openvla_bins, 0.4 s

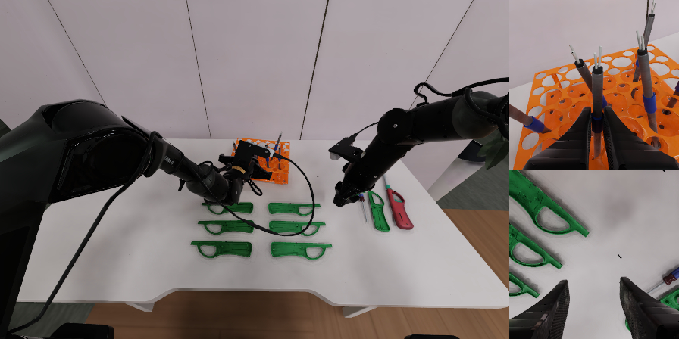R 233 69 483, -10 64 76, 75 -46 48, 46. L -8 -38 607, 27 -40 88, 93 35 -13, 9. Camera 479, 1 -71 -70

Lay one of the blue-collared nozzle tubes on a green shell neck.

128 128 128 128 128 128 119 124 114 112 131 137 120 0
